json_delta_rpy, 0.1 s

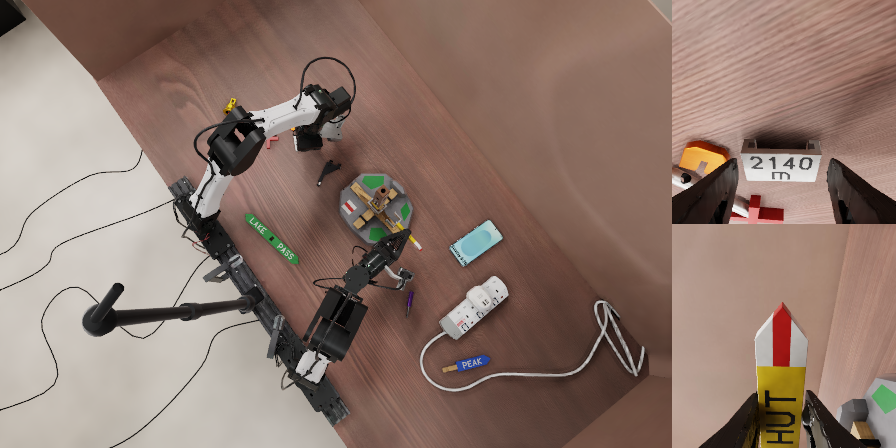R 420 -105 129, 99 11 0, 0 -1 -100, 22. L 363 287 25, -22 12 -97, -45 -89 0, 52. Camera 181 -132 1406, 8 12 -99, 81 -58 0

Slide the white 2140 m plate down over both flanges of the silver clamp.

{"right": {"grip": 0.11}, "left": {"position": {"x": -0.2, "y": 0.4, "z": -2.3}, "grip": 0.53}}
